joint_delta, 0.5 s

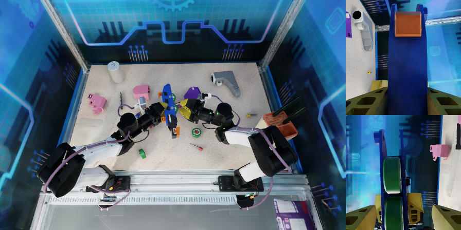R joints 26 85 28 62 -42 91, 291 -38 222, 37 93 5, 5 4 -100, 53. L joints -39 73 24 51 12 -86, 280 35 237, 64 -77 2, -8 -4 100, 33. Camera -164 -8 951, 49 1 -87, 0 -100 -2

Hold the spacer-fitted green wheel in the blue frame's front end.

R494479488520482501501 L500500500500500500486
